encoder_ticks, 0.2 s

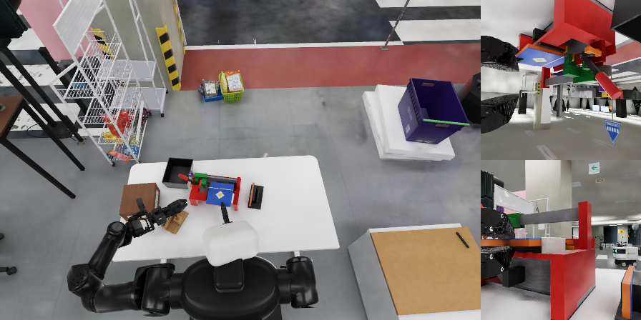R joints -9 -11 68 -89 -111 -53 17, 461 46 103, 97 23 0, 0 0 -100, 10. L joints 0 68 -16 -91 135 48 -21, 436 228 201, 52 -84 -14, 7 -12 99, 31. Camera -113 -26 1424, 55 -2 -84, -4 -100 0
1951,1926,2821,1033,790,1443,2247,10,2052,2822,1869,1018,3578,2591,1810,31

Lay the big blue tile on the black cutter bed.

1951,1930,2821,1038,786,1439,2252,30,2053,2822,1869,1018,3578,2591,1810,32
